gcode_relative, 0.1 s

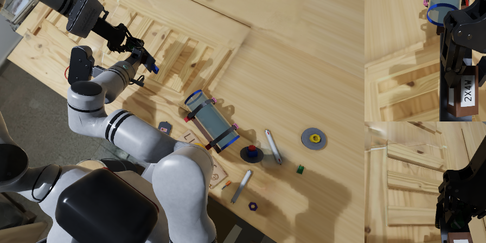R 392 235 239, 60 36 -71, 78 -7 63, 30. L 418 301 220, 23 -42 -88, -92 20 -34, 18. Camera 228 -95 763, 11 19 -97, 54 -84 -10

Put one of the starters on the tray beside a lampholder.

T1 G91 G1 X0.2 Y-1.2 Z0.0 A0.0 B0.0 C0.0 S0.0
T2 G91 G1 X1.5 Y-2.1 Z1.6 A-0.8 B-1.5 C0.4 S0.0
